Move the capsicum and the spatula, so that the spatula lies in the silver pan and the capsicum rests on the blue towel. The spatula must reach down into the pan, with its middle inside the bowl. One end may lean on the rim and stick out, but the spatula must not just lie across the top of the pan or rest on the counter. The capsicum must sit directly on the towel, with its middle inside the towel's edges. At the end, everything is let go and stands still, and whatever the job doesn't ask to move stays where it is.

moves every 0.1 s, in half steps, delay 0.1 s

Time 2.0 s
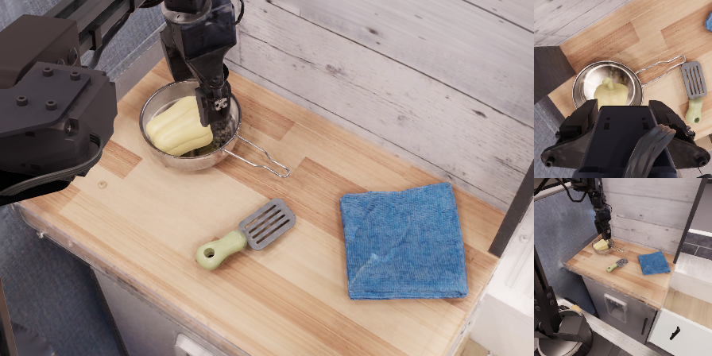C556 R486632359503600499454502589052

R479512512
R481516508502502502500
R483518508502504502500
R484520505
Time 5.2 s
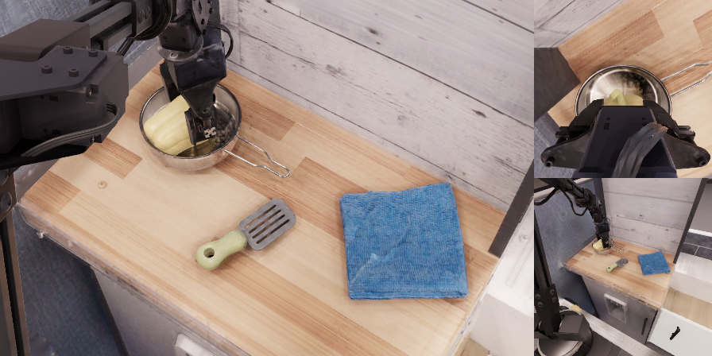C556 R484645362502600503457498590039

R489492509498500502494
R489468511498500502494
R489446509498500502494
R489446509500500502504
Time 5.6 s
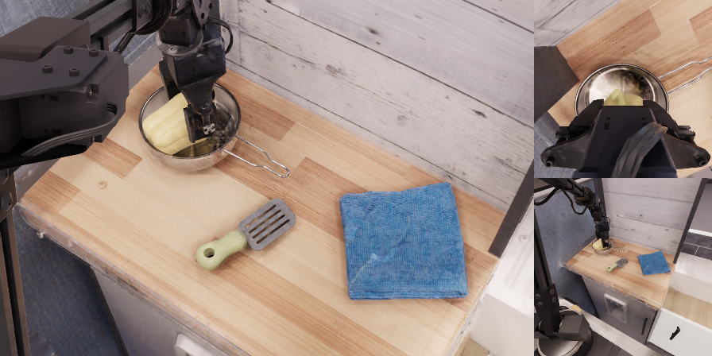C556 R484643362501600499457501590039

R489448507
R488470505
R488490505
R490496503
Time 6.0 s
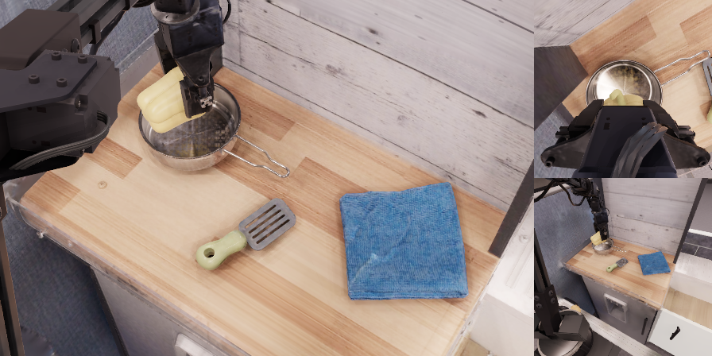C556 R484635363501600500457501590039

R490498503
R488498503
R486498503
R488500503
R488498503
R488498503
R488500503
R488500503
R488498503
R488500503
R505500493
R523500484
R539500470
R555502463
R557504463
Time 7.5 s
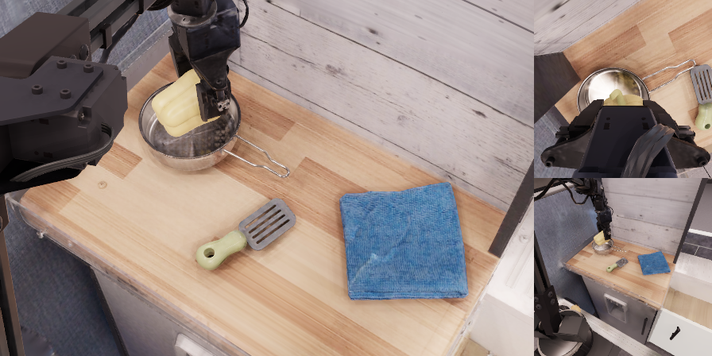C556 R489634360501600500456500590039

R555506465
R557506463
R557506463
R532506477
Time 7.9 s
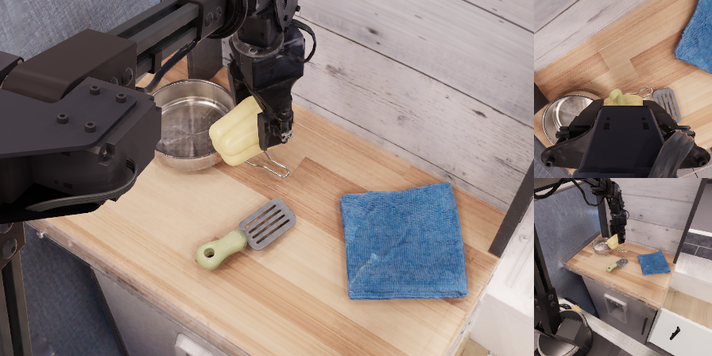C556 R502635352501600500456501590039

R532506479
R544508472
R551508467
R536508477
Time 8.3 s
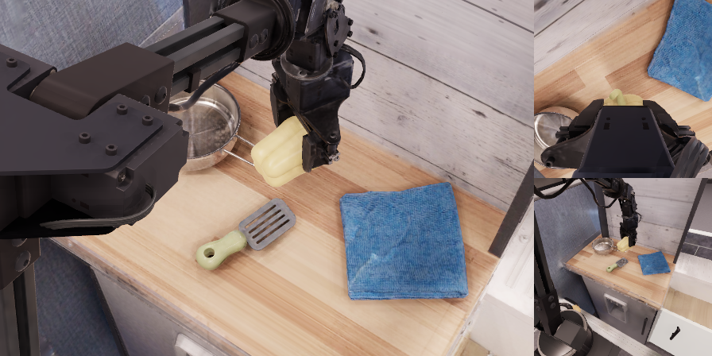C556 R511635347501600500456501590039

R532510479
R544514472
R553516467
R536510479
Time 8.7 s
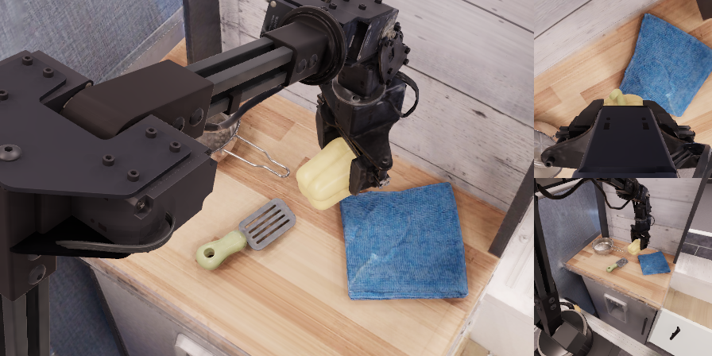C556 R521636341502600501456500590039

R534518481
R546522478
R544524478
R533528485
